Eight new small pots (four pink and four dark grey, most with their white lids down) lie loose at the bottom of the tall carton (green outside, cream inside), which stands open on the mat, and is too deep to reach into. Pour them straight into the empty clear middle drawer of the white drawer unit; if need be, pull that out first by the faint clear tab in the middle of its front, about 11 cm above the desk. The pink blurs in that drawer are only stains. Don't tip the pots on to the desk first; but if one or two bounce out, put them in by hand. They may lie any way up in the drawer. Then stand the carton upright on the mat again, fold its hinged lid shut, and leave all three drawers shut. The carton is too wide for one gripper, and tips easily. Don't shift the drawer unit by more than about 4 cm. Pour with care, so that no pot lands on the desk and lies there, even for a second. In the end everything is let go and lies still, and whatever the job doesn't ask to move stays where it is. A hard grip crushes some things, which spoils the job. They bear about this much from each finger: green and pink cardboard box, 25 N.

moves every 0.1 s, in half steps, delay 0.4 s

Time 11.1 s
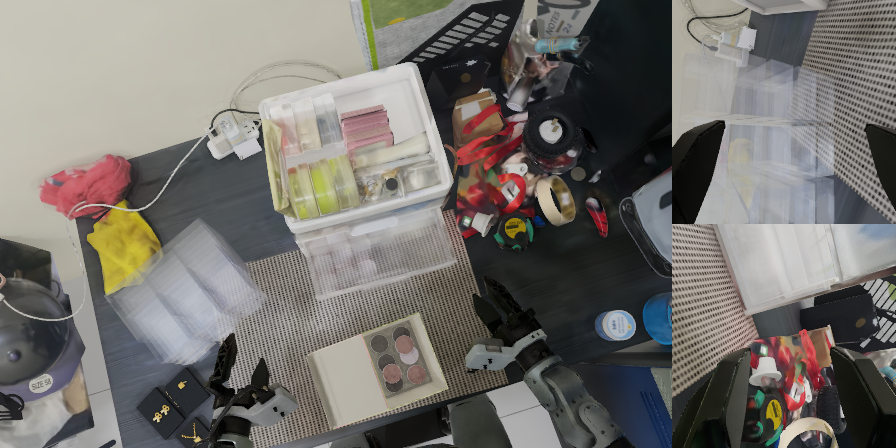C577 R544719273450529581521413544040e589685199 L454723250506545589535582456082e459689165

R482502491519474499500 L518520480509520507500
R486502492512482501500 L513514485507516504500
R486502492510480501500 L516510488507516504500
R483500493512478501500 L522508487511518505500
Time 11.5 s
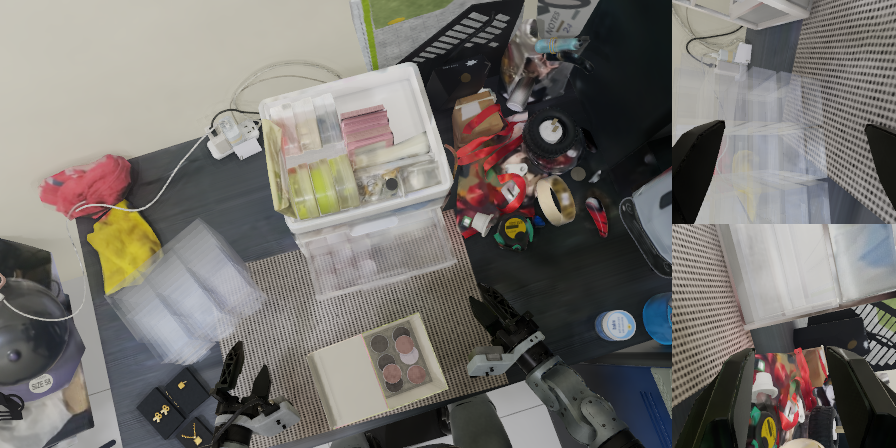C577 R542720272441522578516409538038e590685201 L456726248513542590526586456082e458687165

R481502495515474500500 L527510487513522506500
R487502494511482499500 L520508489510516503500
R487500494508482500500 L522506489510516503500
R487498496510482501500 L527504491510516501500
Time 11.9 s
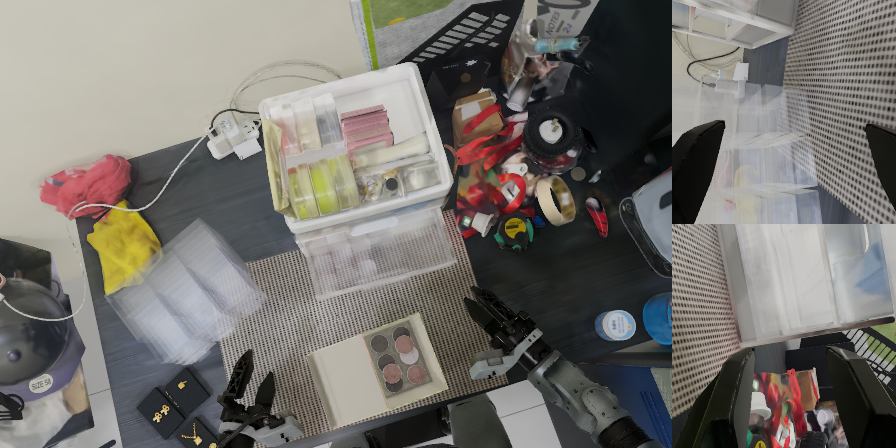C577 R540720271432516572512406532038e590686205 L459729245521538590520589458082e458687165

R484498500512478501500 L534504491514520502500
R485502496511480499500 L530506490512518501500
R485500496509480498500 L532504490512518501500
R484498498508482500500 L533502493512518501500
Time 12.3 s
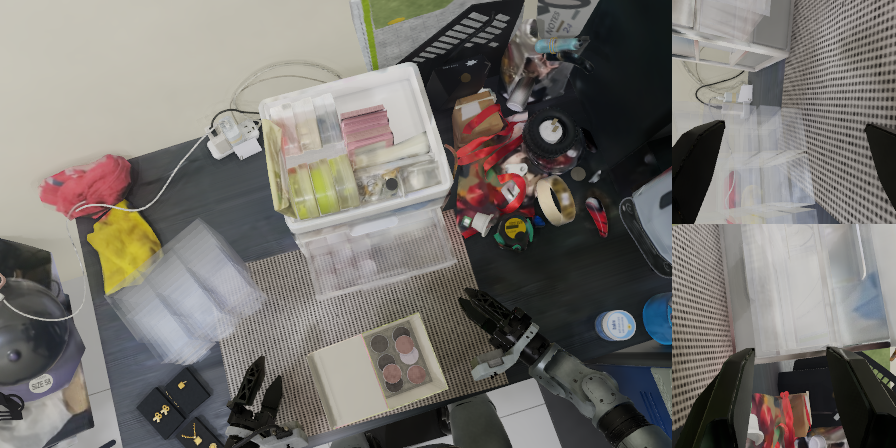C577 R538721271425512566509404528038e590686209 L462730243528534590514591461082e457688166

R485498500510482501500 L537500494515518500500
R485498500510482501500 L537500494515518500500
R490500499506486500500 L524500494508512500500
R490498499506488500500 L524500496508512500500
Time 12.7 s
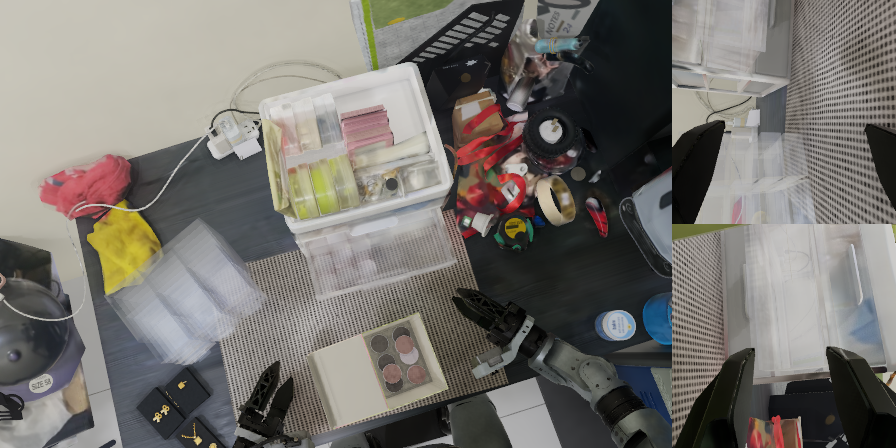C577 R535721271418508556505403522038e589687215 L468731242539526588509594468082e457689168

R489496501508488500500 L528496497510512501500
R484494504510486501500 L535496495513516499500
R485498502509484498500 L536496498515516500500
R487498501506488500500 L530498498510514501500
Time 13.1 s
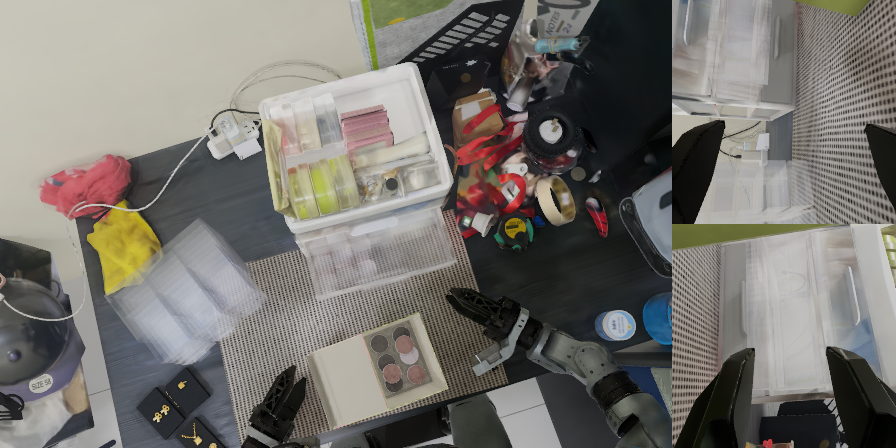C577 R532721271413505548504402517038e588688219 L474731241547520586505596474082e457691170

R489498501506488500500 L528498497510512501500
R489494503506490502500 L528496497510512501500
R487494503506488502500 L530496498510512501500
R487494503506490502500 L525496499510510501500
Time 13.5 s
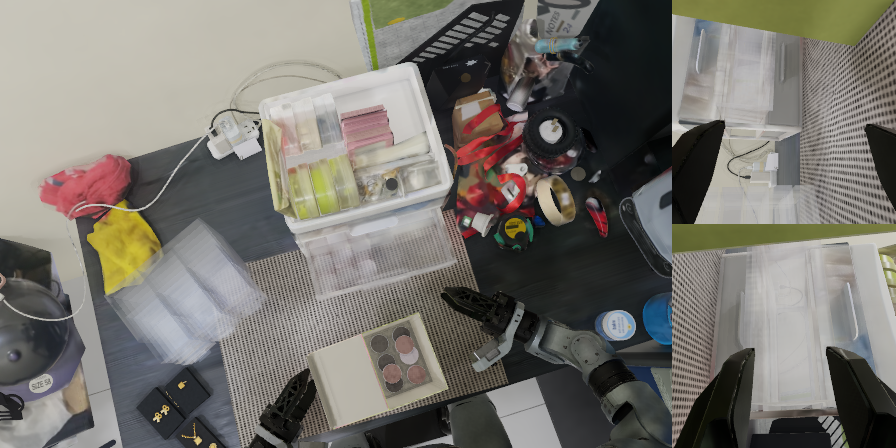C577 R530721271409504542502401513038e587688223 L479731241554514583503598481082e458692171

R487496503506490500500 L523496498510510501500
R489494503506492502500 L523494500510510501500
R491494502506494502500 L519498499506508500500
R491494502506494502500 L516496500506506500500
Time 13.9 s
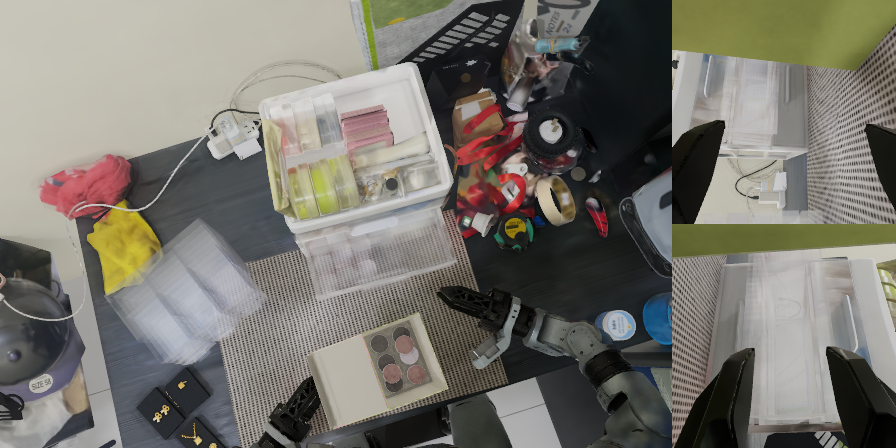C577 R529721272407503536501401510038e586688226 L484730240560510580502599486082e458693172

R491494504506494502500 L515496500506506500500
R491492504506494502500 L515496500506506500500
R491494504504494501500 L514496502506506500500
R491492504504496501500 L512496501504504499500
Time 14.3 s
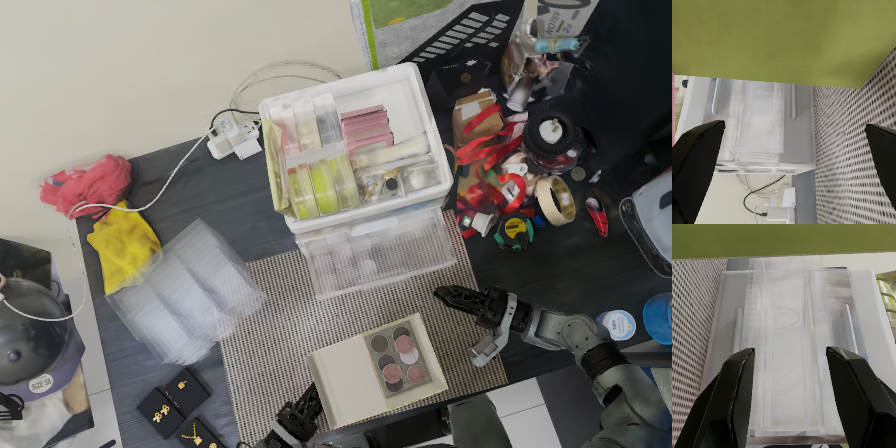C577 R527721272405503532500400508038e584688228 L488730240564507577500600491082e458694173

R493492504504496501500 L512498501504504499500
R493492502503496503500 L512496501
R491492504503494503500 L512496501504504499500
R493494504504496501500 L510496501506504502500
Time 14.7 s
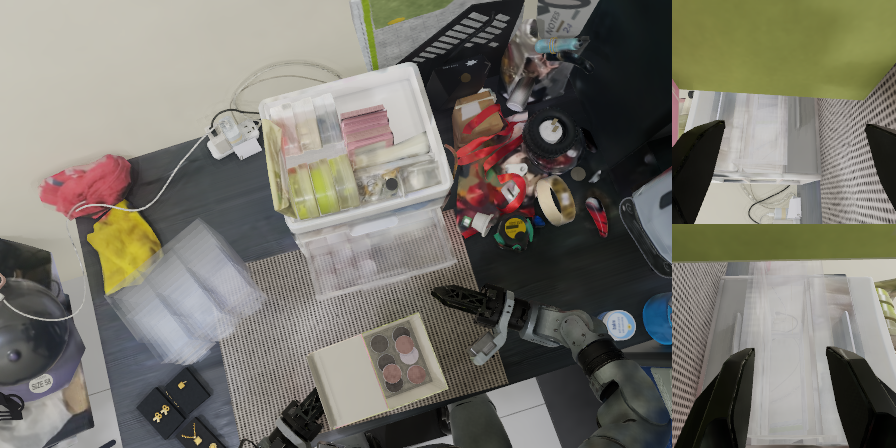C577 R526721272404502529499400506038e584688229 L490730240567505574500600494082e459695174

R493494504504496501500 L513496499506504500500
R493492504506496502500 L510496501506504500500
R493492504505496504500 L512494501504504499500
R493492504503496503500 L510496501504504499500
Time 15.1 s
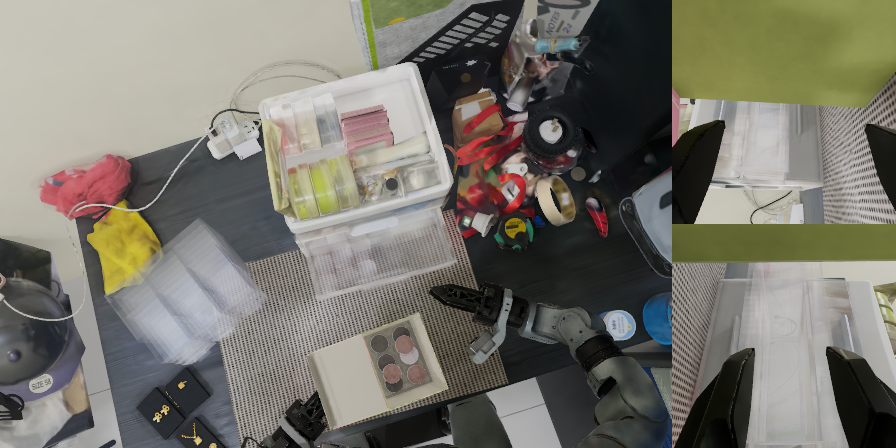C577 R526721272404502527499400505038e583688230 L492729240568504573500600495082e459695174

R493492504504496501500 L510496501504504499500
R493492504504496501500 L512496501504504499500
R493492504504496501500 L508496500
R495492505 L506496502
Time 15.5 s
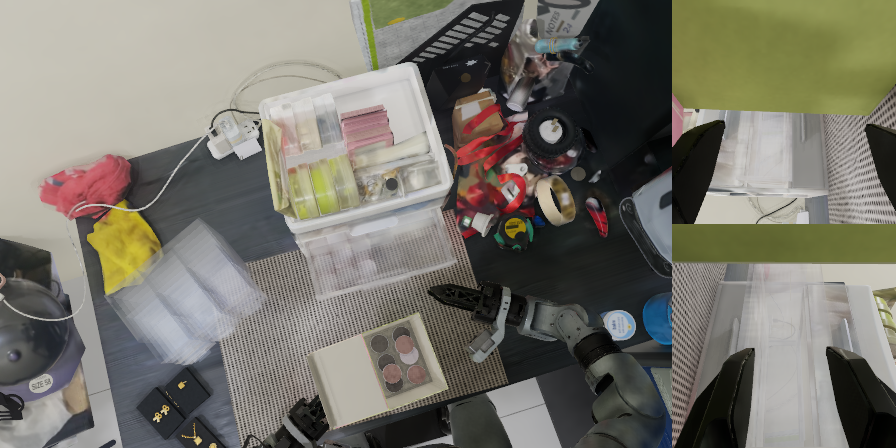C577 R525721272403502525499400503038e582688231 L493729240570502572499600498082e459696175

R495492503 L504496501
R495492503
R495492503
R495492503
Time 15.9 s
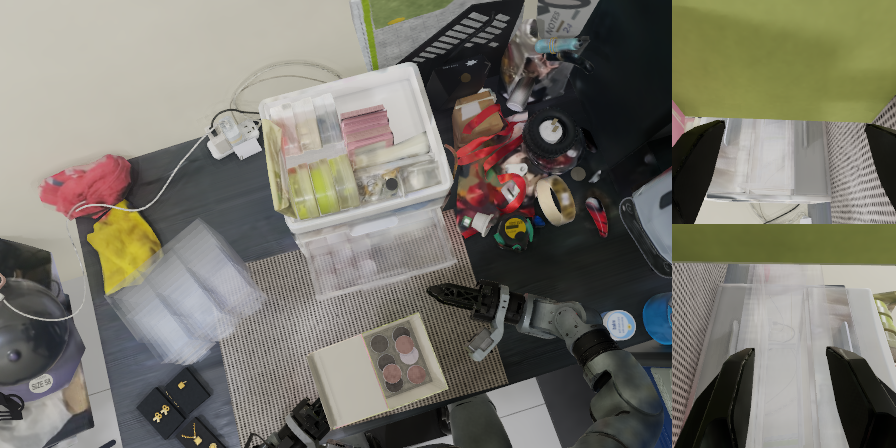C577 R524721272403502524499400503038e582688232 L495729240571501571499600500082e460696175

R498494501
R498496501
hold
hold
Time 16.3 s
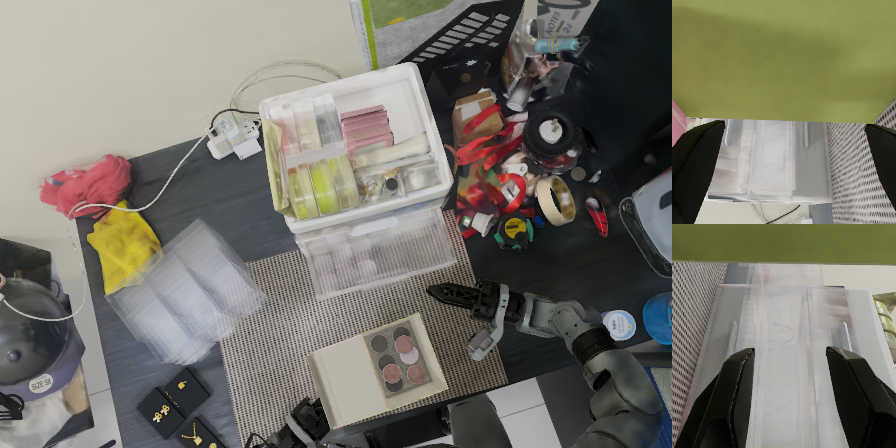C577 R524721272403502523499400502038e582688232 L495729240571501570499600500082e460696175

hold
hold
R489500503
R477500508
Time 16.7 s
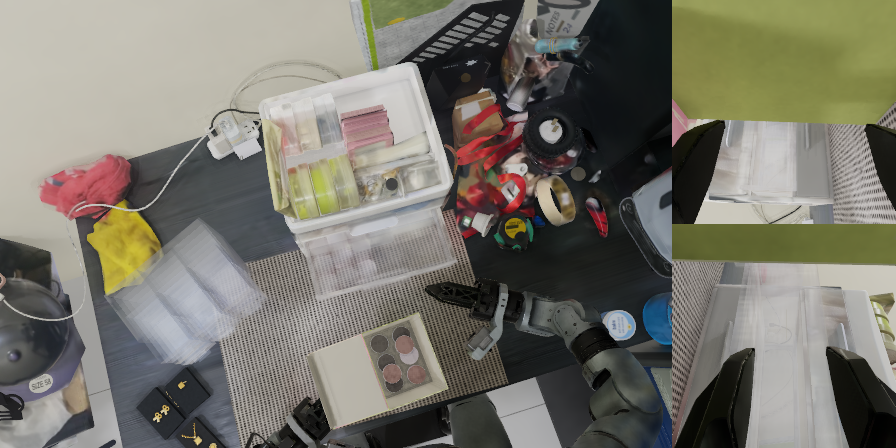C577 R524720273403501523499400502038e581688233 L495729240571500570499600500082e460696175

R470500512
R474500511
R478502513
R477502514
R477500514
R482500512
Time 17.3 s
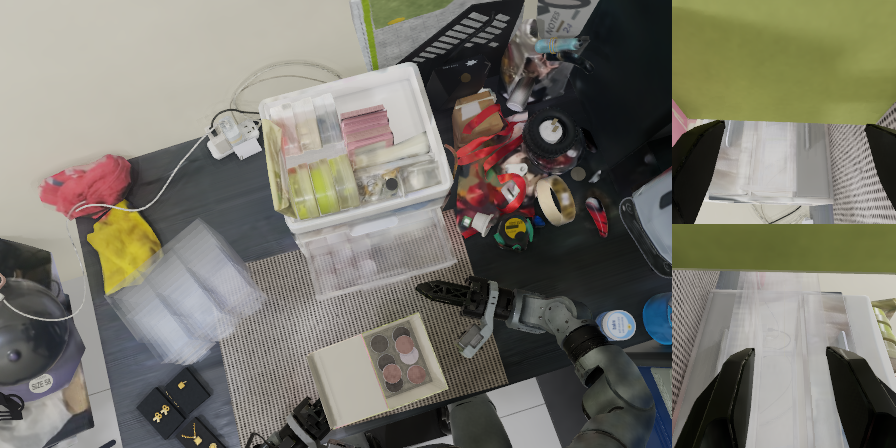C577 R520720273402500522500400501038e580689234 L495729240571500570499600500082e460696175

R485500510
R490500508
R496500505
R500500506500504500495
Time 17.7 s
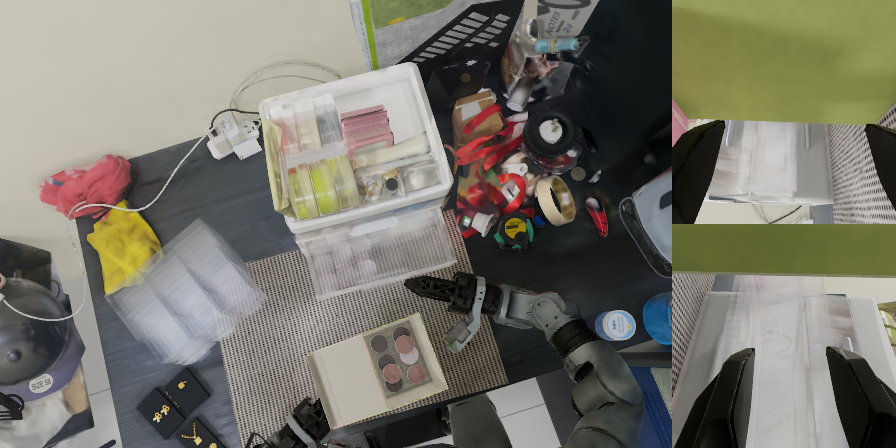C577 R515720275402501522500400501038e577690235 L495729240571500570499600500082e460696175

R500500506500502500495
R500498506499502502492
R501500504499502502492
R501500504500502500492
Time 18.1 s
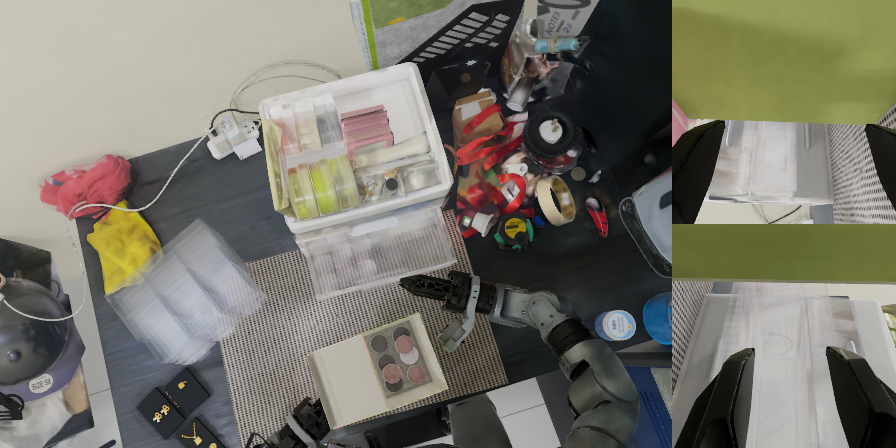C577 R514720276402501522499400502037e576691236 L495729240571500570499600500082e460696175

R501498504500502500492
R501500502500502500492
R501498502500500500492
R500498500502500501492
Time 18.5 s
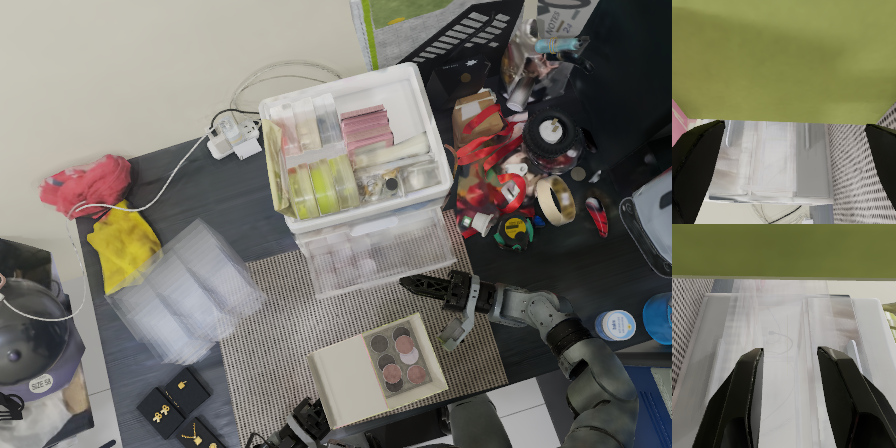C577 R514720276402501522500400502027e576691236 L495729240571500570499600500082e460696175

R500500500500500500492
R500500500500500500494
R500498500500500500495
R500496500501500502495
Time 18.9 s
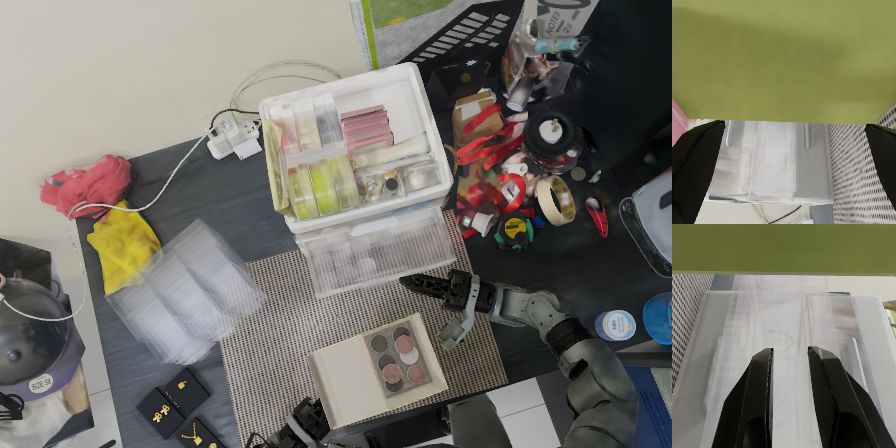C577 R514720276403501523500400502016e576691236 L495729240571500570499600500082e460696175

R500494500501500502495
R498492499
R498492499
R498492501
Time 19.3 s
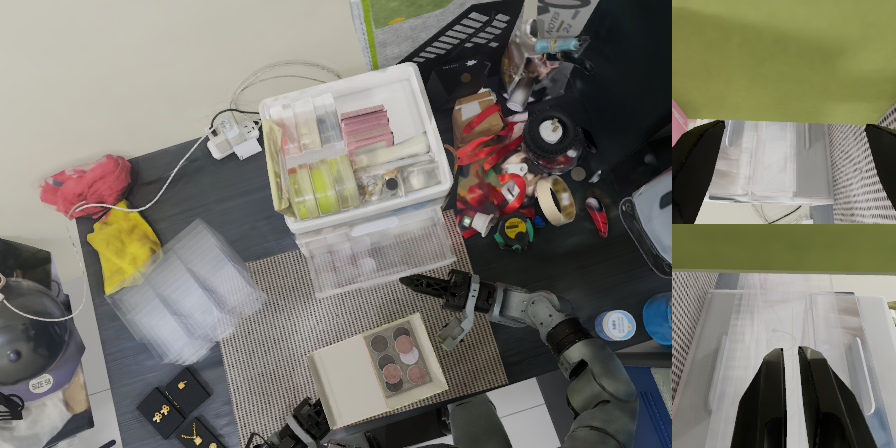C577 R514721276403502523498400502007e576691236 L495729240571500570499600500082e460696175

R500494494501500502506
R502496486
R503496482
R502496484
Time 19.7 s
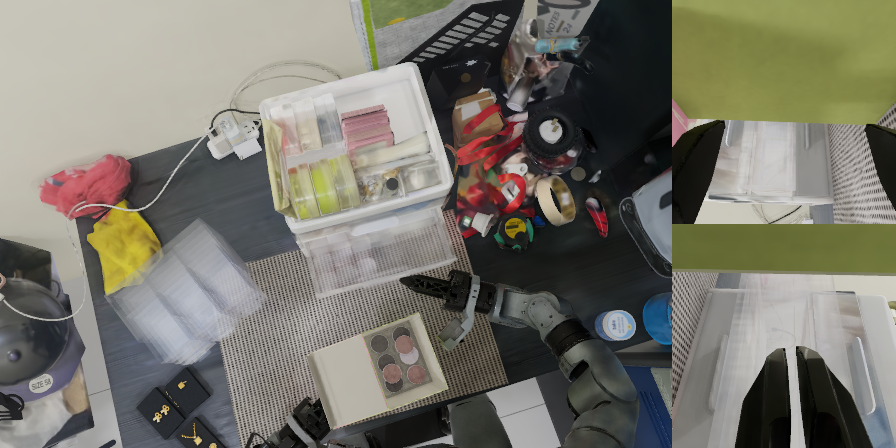C577 R514721276403502524498400502005e576691235 L495729240571500570499600500082e460696175

R500496485
R499496487
R499496487
R499496487
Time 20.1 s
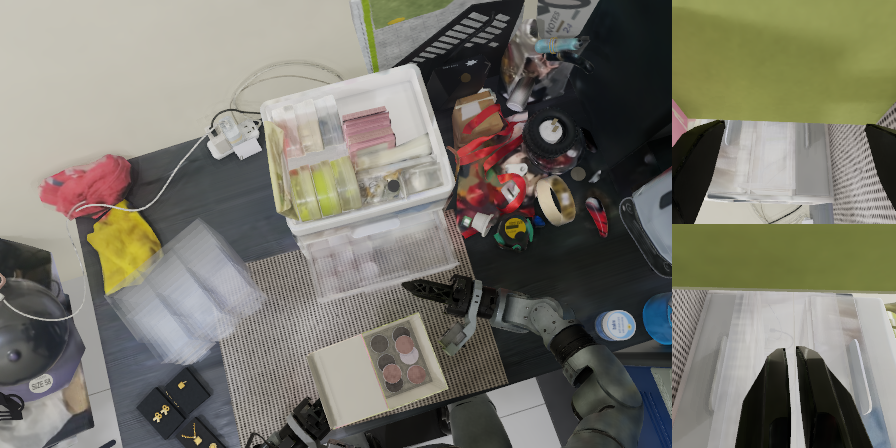C577 R515721275403501524499400501004e577691234 L495729240571500570499600500082e460696175

R499498487
R499498489
R499498489
R501498490
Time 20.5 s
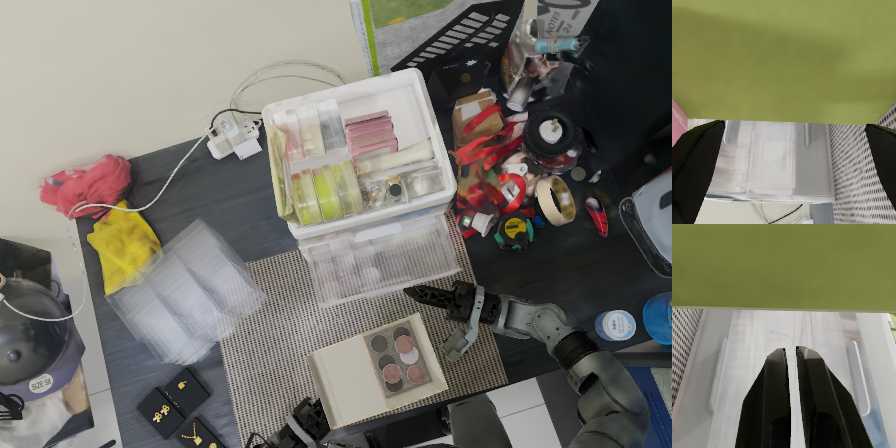C577 R515720272403501524499400501004e579691232 L495729240571500570499600500082e460696175

R501498490
R501498490
R499498489
R498498493
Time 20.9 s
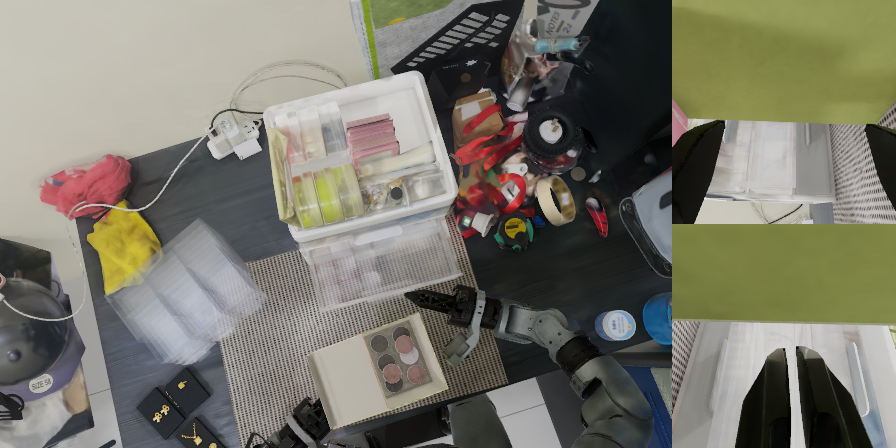C577 R516720270403501524499400501004e580691230 L495729240571500570499600500082e460696175

R498498491
R498498491
R499498489
R501498490
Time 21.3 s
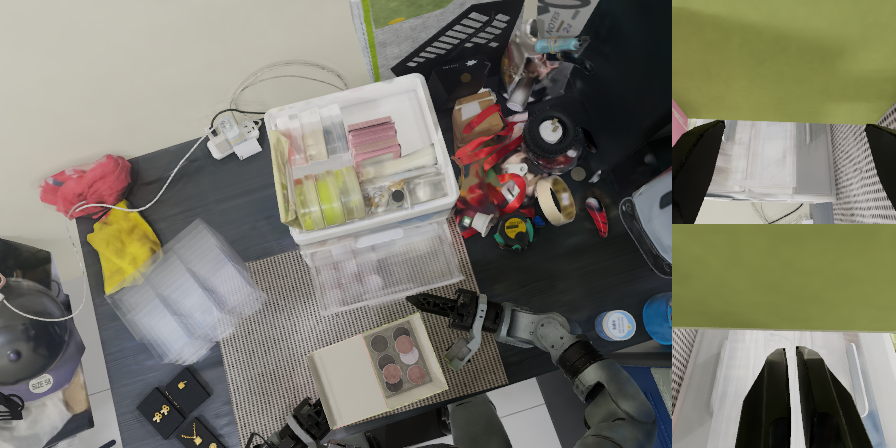C577 R516720269403501524499400501004e581691229 L495729240571500570499600500082e460696175

R500498492
R499498496
hold
hold
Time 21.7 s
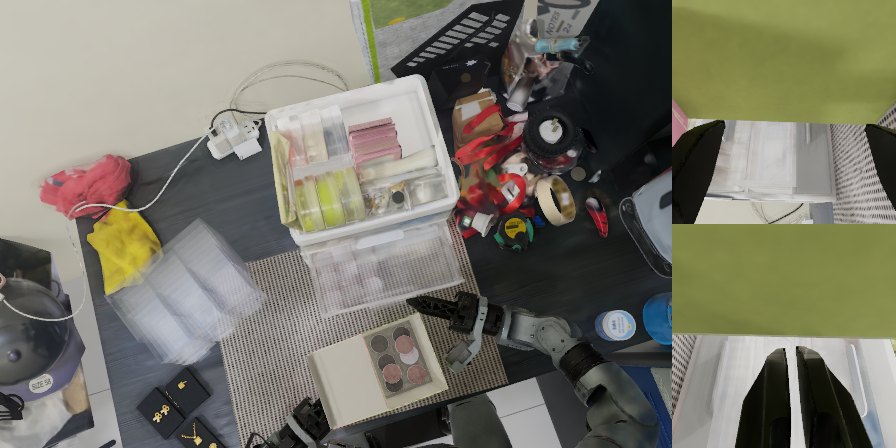C577 R516720268403501524499400501004e581691228 L495729240571500570499600500082e460696175

R497498497
hold
R499502498499498502520
R498506499500498500520
R504510499499500498513
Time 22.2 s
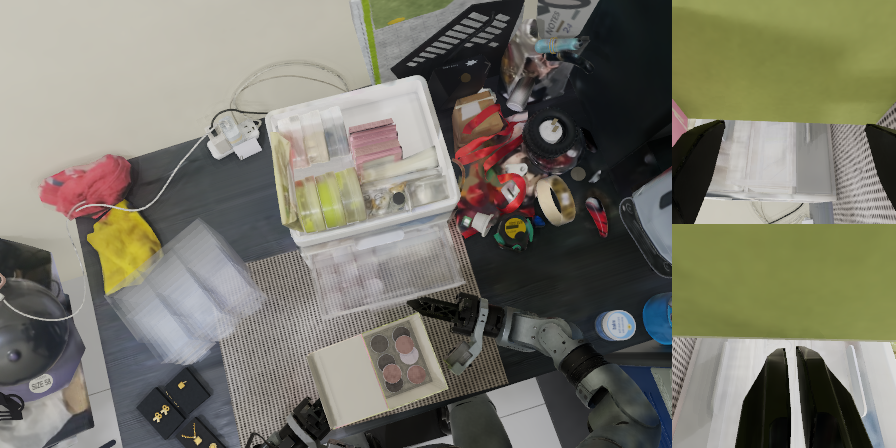C577 R516720268403501524499400501004e582691228 L495729240571500570499600500082e460696175

R509516498
R520518495500502494500
R531520492500500494500
R538520492500500494500
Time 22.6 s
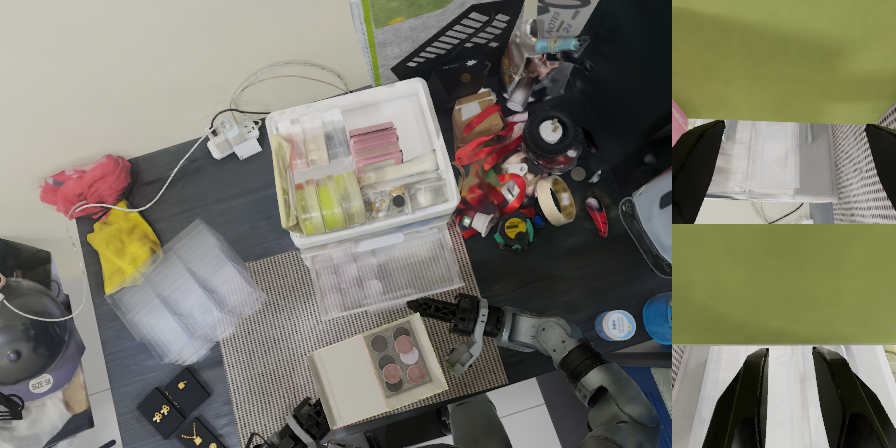C577 R516719267403498523502400501023e582691228 L495729240571500570499600500082e460696175

R533522493498500491500
R531524486498498491500
R530526481498496491500
R534530476496494491500
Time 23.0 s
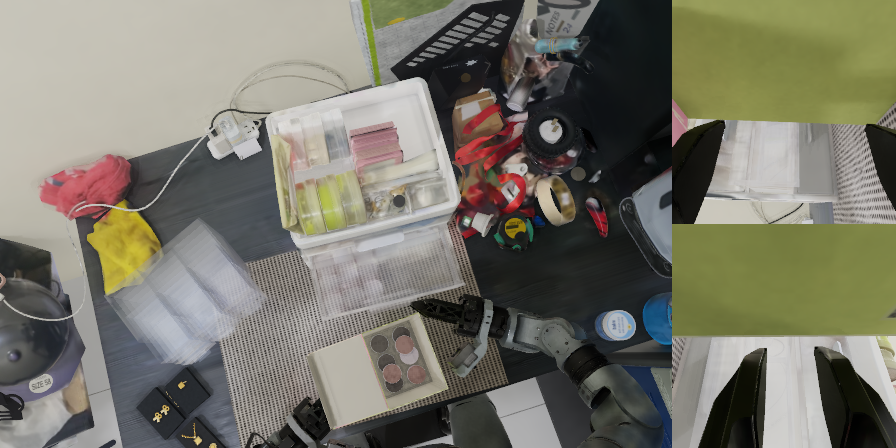C577 R518718267403497523503400501025e582691227 L495729240571500570499600500082e460696175

R534536474495494486500
R527534478495496486500
R518534478497494487487
R513536475497492489487
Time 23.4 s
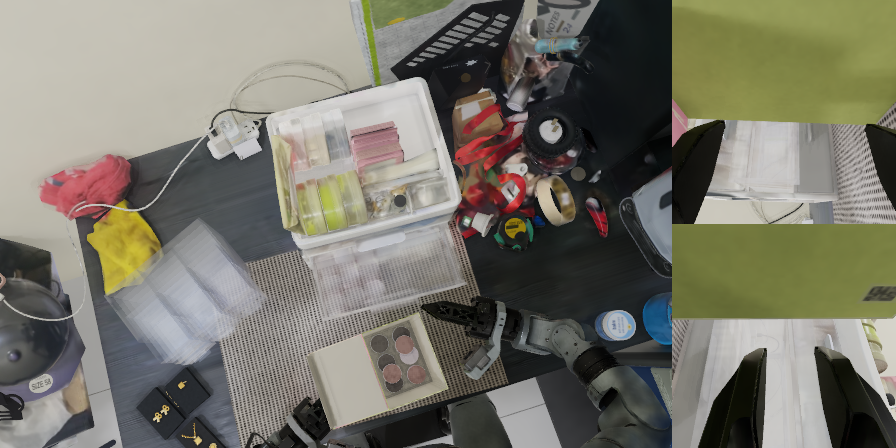C577 R523718265403494522506400499025e584689227 L495729240571500570499600500082e460696175

R512540470497492487493
R512538472497492487500
R511536474497492489500
R511538476497492489500
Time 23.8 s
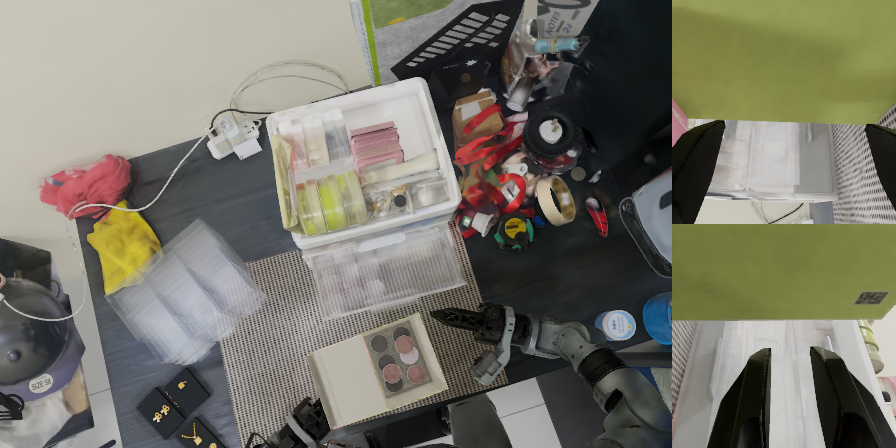C577 R526719263402495519506400500017e585688227 L495729240571500570499600500082e460696175

R510536480497494487500
R510534480497494487487
R510532480497494489487
R512532480497494489500
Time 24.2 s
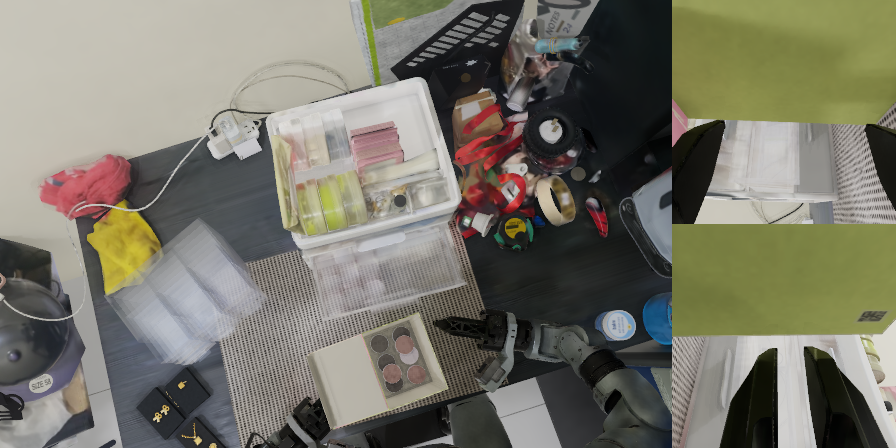C577 R526721259401495515505400500013e585688226 L495729240571500570499600500082e460696175

R511532482497496487500
R511530482497496487500
R511530482497496489500
R511530482497496489500
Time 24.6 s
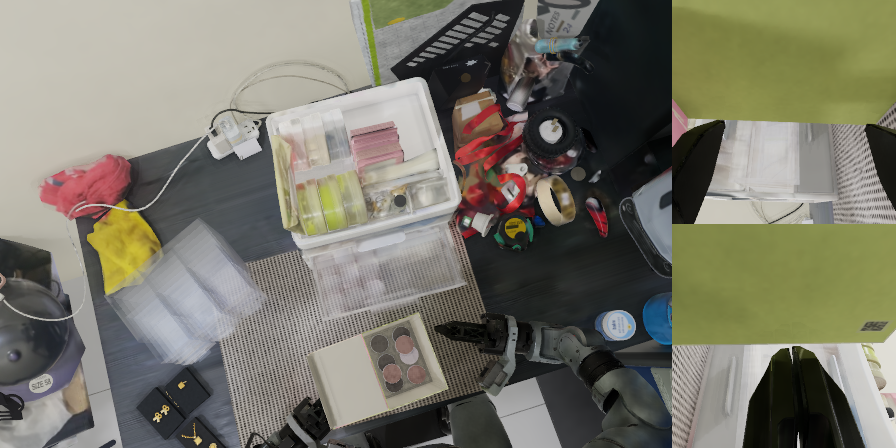C577 R527722257401495512506400500000e585689227 L495729240571500570499600500082e460696175

R511532482497496487500
R509530482497496487500
R509530482497496487500
R512530480497494489500
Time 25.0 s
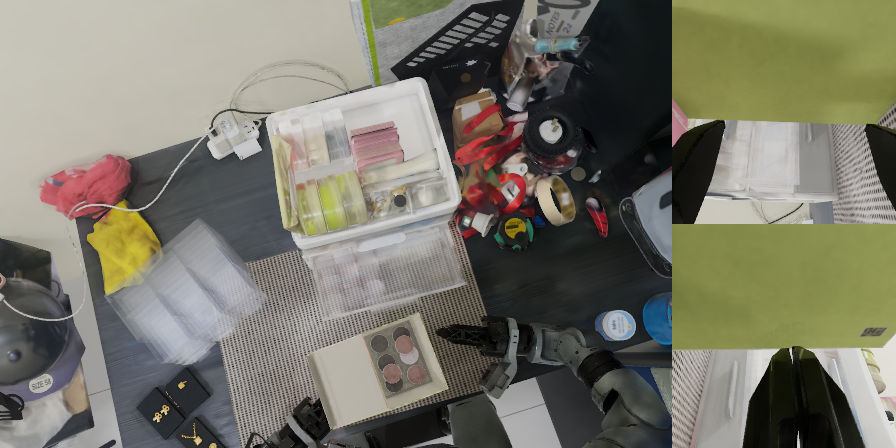C577 R527723256401494510506400500000e585689227 L495729240571500570499600500082e460696175

R512530480497494489500
R512532480495496486500
R509532482495496486500
R509530484497496489500
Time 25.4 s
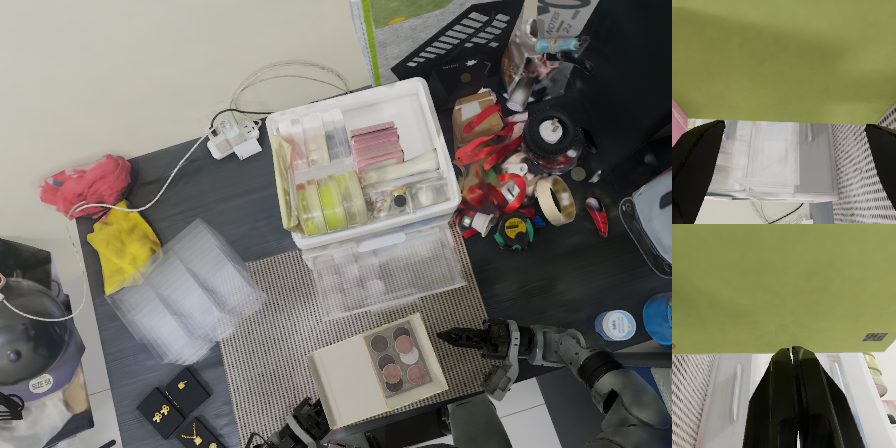C577 R528723255400495508505400500000e585689227 L495729240571500570499600500082e460696175

R508528486497496489500
R509528490497498487500
R507526490497498487500
R507526490497498487500
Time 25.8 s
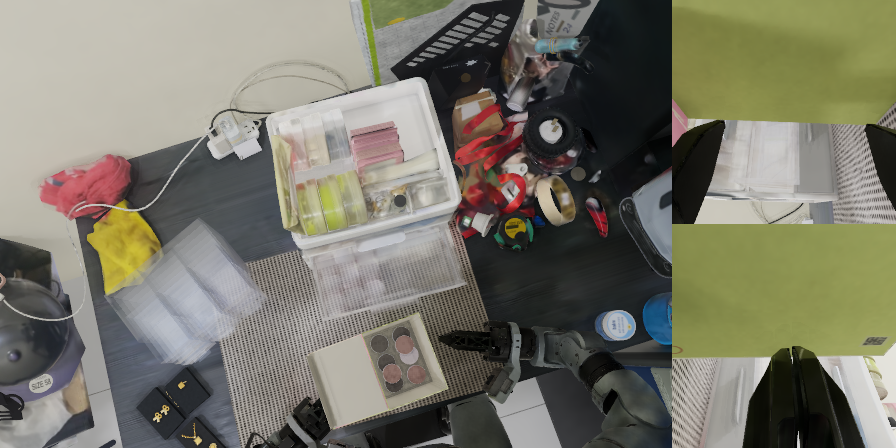C577 R528724253400495507505400500000e585689227 L495729240571500570499600500082e460696175

R509526490497498487500
R508522492498500491500
R505514495498500493500
R503508497
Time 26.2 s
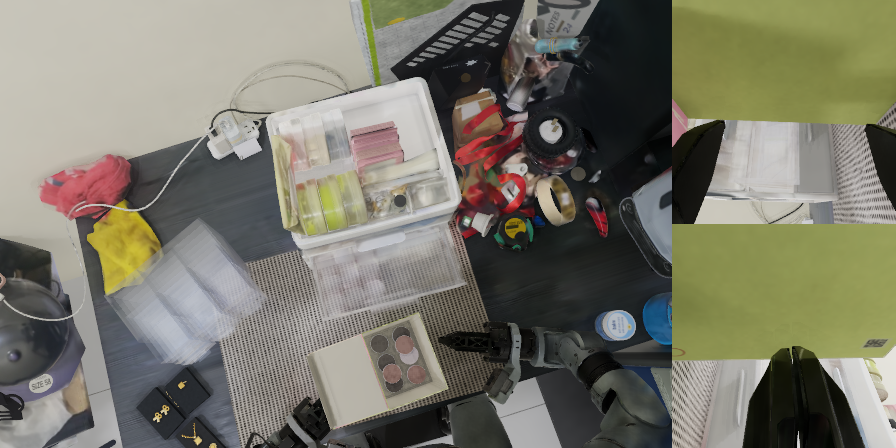C577 R528725253400495506505400500000e584689227 L495729240571500570499600500082e460696175

hold
hold
hold
hold
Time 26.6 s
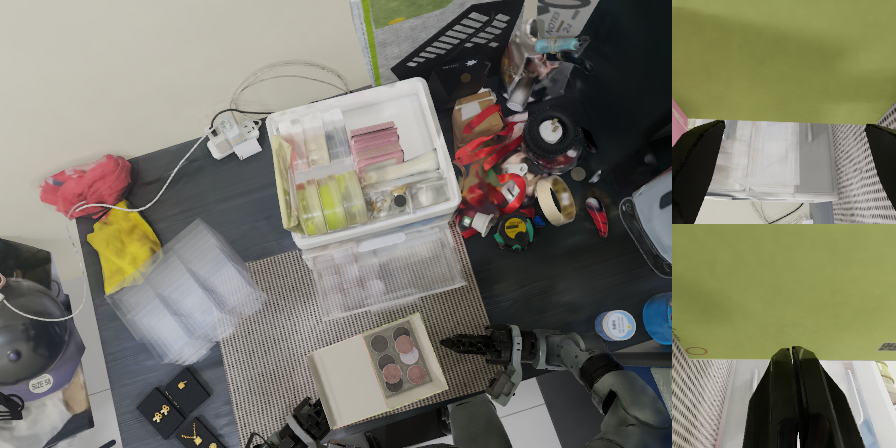C577 R529727252400500506500400501000e584689226 L495729240571500570499600500082e460696175

R493500496 L511500505
R486500492 L523500508
R485500494 L523500508
R481498495 L525500509502502501500
R478498496 L529500508
R482496499 L525500507
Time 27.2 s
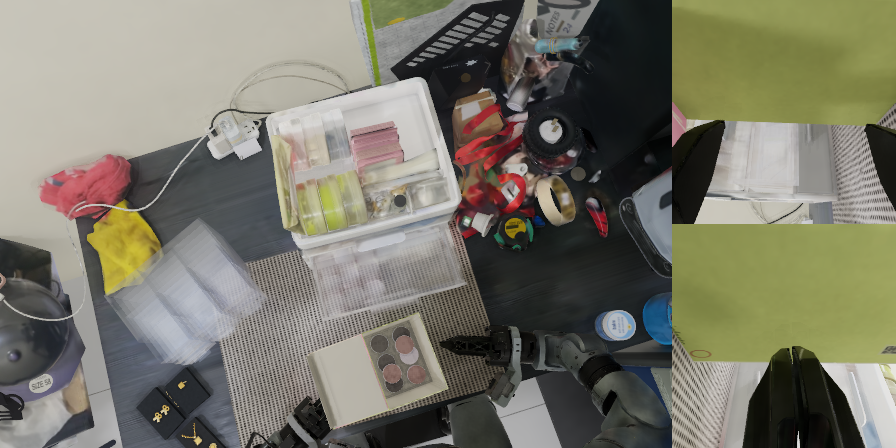C577 R529728251400501505499400502000e584689226 L496729240571500571499600500082e460696175

R479494500 L522500504
R477494500 L524500504
R476494496498500506500 L527496501501506498500
R481494493498498506500 L528496497499510496500
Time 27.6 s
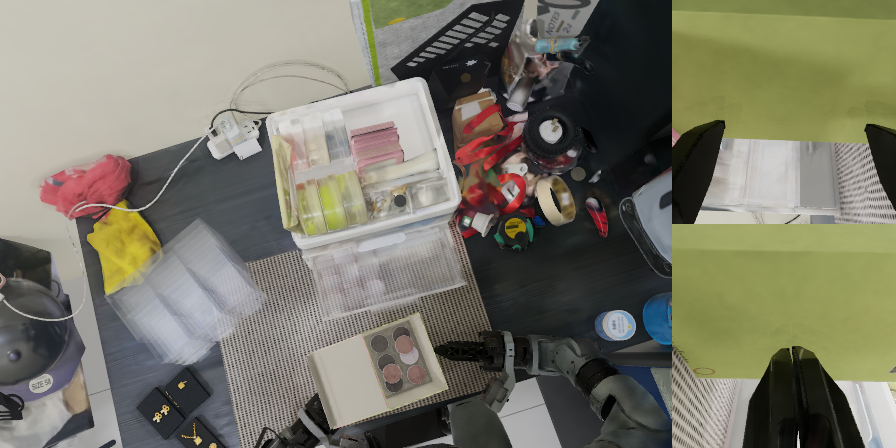C577 R526729249400502504498400502000e584690225 L500729242571500570500600501082e462698176

R485466486487498503500 L524468488490512493500
R487438480477500500500 L524440480480514488500
R483410481466500501500 L521414483472514482500
R478396496464502502500 L514402494470514479500
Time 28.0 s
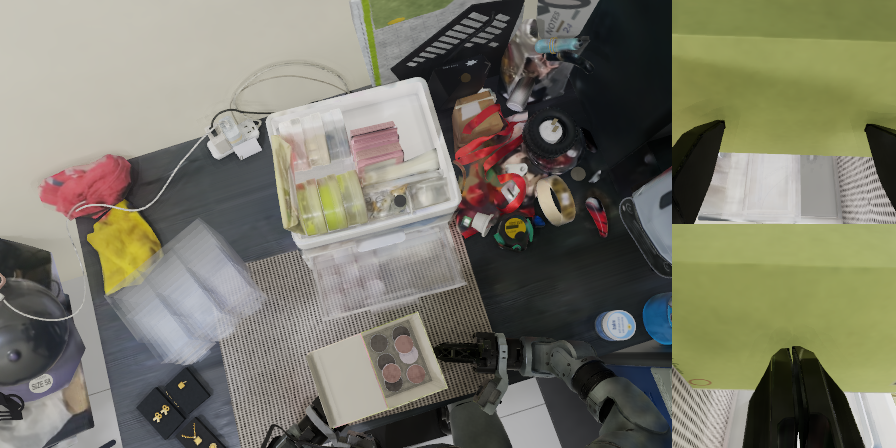C577 R524729249400502504498400501000e585690224 L502729243571500571499600501082e463698176

R478398498460500503500 L511406499467516478500
R480406497458500503500 L509410496465516478500
R480414499458500503500 L507420496463516475500
R477420500457500505500 L507428496463514475500
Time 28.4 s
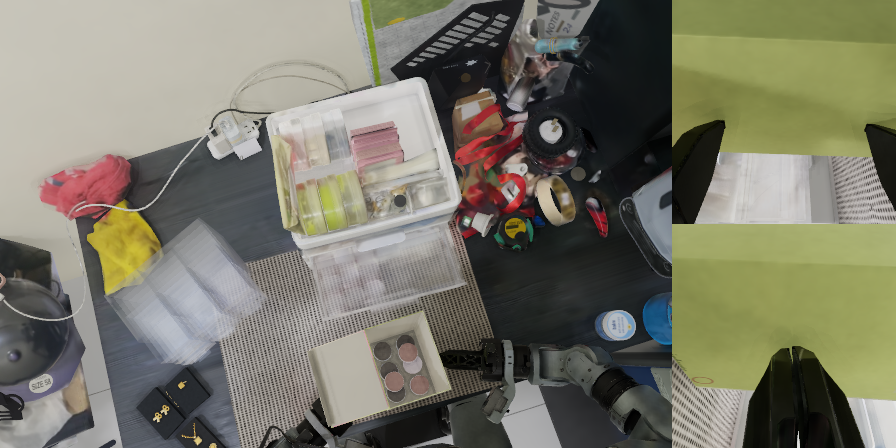C577 R525722246401510505490401514000e590684222 L503722241574508567501599487082e460695173

R477428500457498505500 L506438500465514476500
R479436500455498504500 L504446501465512476500
R484454498469498508500 L506460500478510482500
R487466494482498512500 L509474496489506487500
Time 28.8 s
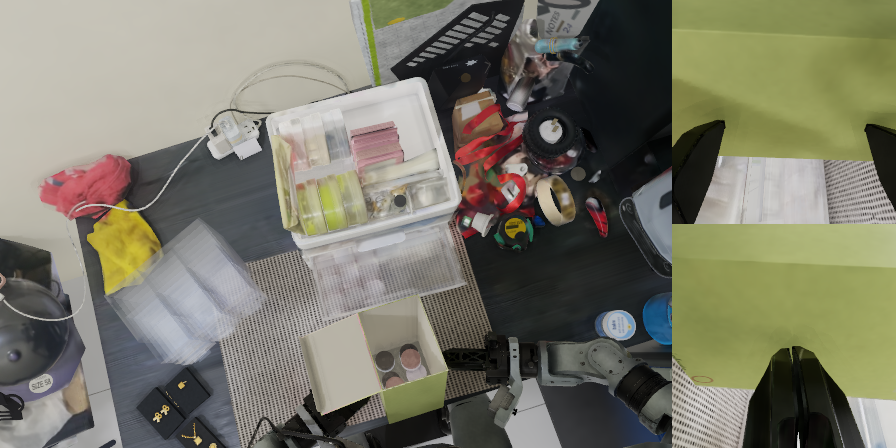C577 R524711246402517503485407534000e595675222 L503711241578516560507594466082e453689173

R489476495495498511500 L510482494500504492500
R489478495497496510500 L510482494504506495500
R490480493497496510500 L512484493504506495500
R490480493497496510500 L512484493504506495500
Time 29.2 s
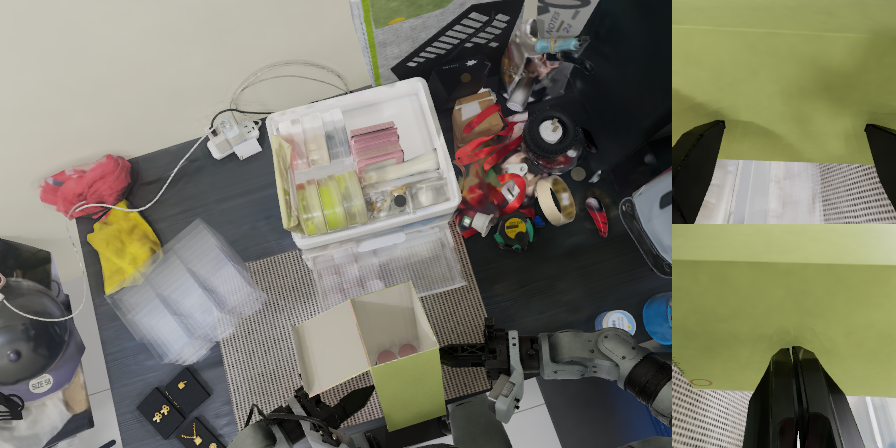C577 R523704247402521499482418555000e596669226 L501705242583520553514583446082e448684177

R490480493497498510500 L512484493505506495500
R490480493497498510500 L512484495505506495500
R488470499483496508500 L507474498491508489500
R484460504470496504500 L501466502478510483500
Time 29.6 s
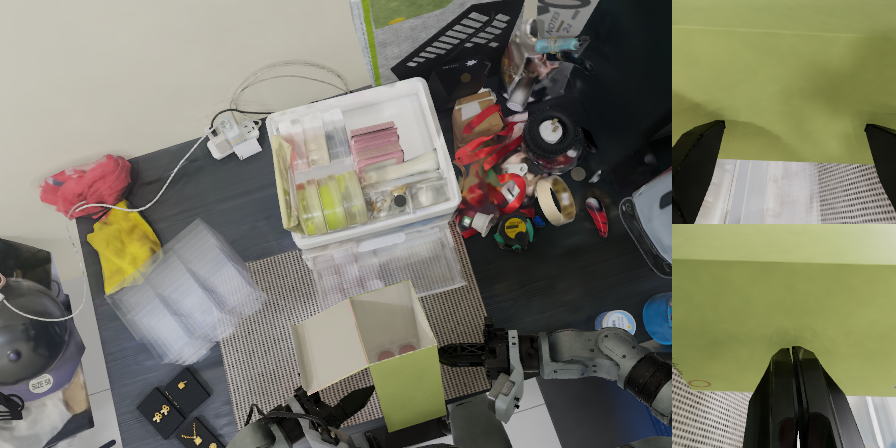C577 R523704247402521499482419555000e596669226 L501704242583520553515582445082e447684177

R483454508458496503500 L500460506467512478500
R482456512454498502500 L499464510463510475500
R482460512453500504500 L499466512461506477500
R482460512453502504500 L499468510460504479500
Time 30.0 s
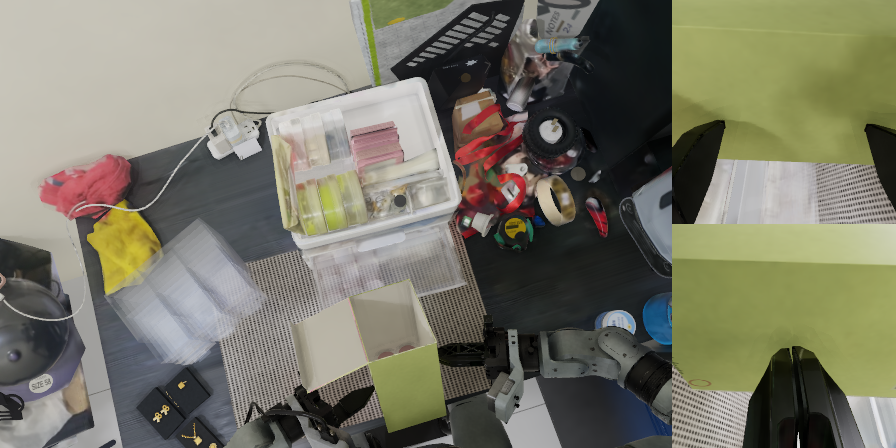C577 R523703248403523497480422559000e596668227 L501704243584521551515579441082e447683178

R485462510456504502500 L502470509460504481500
R485464510456504500500 L502470509462504481500
R485468508456506502500 L502472509461502483500
R486468506456508502500 L502472507461502483500
